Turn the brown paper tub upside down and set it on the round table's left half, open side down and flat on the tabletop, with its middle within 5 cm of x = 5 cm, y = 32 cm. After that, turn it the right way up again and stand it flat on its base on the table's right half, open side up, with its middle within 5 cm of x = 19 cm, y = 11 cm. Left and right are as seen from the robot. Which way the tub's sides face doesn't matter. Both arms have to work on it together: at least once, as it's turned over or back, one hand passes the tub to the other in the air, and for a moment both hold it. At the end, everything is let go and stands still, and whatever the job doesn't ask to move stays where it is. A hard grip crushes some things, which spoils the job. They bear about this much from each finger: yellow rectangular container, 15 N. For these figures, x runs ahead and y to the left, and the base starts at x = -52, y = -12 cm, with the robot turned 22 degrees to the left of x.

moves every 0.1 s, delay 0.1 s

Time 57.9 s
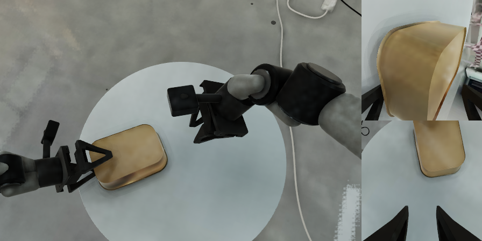C569 R500640302452585478478512597033e574570242 L452664294577557528553418521086e399576224

R475519510500493490500 L483501494499499504500
R476521508500493489500 L476499491502500496500
R478524509501492487500 L470497489506500488500
R481518505501493490500 L470500490504498490500
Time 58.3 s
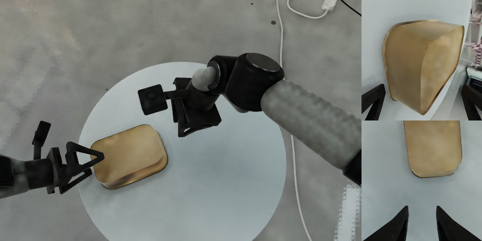C569 R493647306466591475473516595033e562573249 L446663292579553529550416518086e398574222

R485513501500494493500 L472505486501498492500
R491512502501495492500 L479499490503500491500
R495514502501495492500 L479499493503500492500
R493511499500495494500 L483500492502500494500
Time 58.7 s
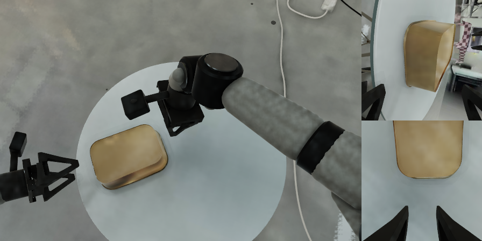C569 R489653308479594474468519593033e551575253 L436663289585541532538409515086e396576219

R493508499500496495500 L486501494501499495500
R496506498500498497500 L490501495502499494500
R497503498 L490502496502499494500
R499501499 L493503496502500495500
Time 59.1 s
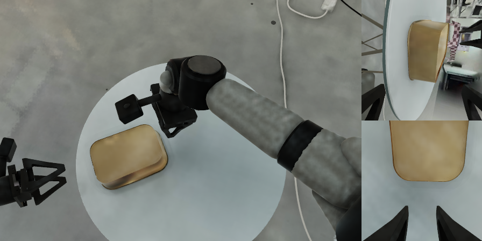C569 R488656308484595473466521592033e547575254 L430663287588533534531406512086e396579219

R499501499 L496502497502500495500
R499502499 L499501498502500494500
R499502499 L497501498502500495500
Re497494501 L496502497502500495500
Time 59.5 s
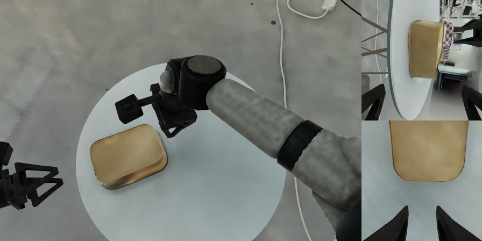C569 R488656309484595473466521592033e547575254 L427664286590525535524403509086e396582219

Re497494501 L498501498501500497500
R498498501
R497498501
R498499502
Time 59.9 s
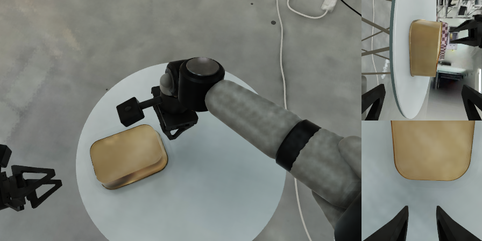C569 R489657308486595472466522591033e546575254 L427664285591523535521403508086e397583219

R499499501
R499499500
hold
hold
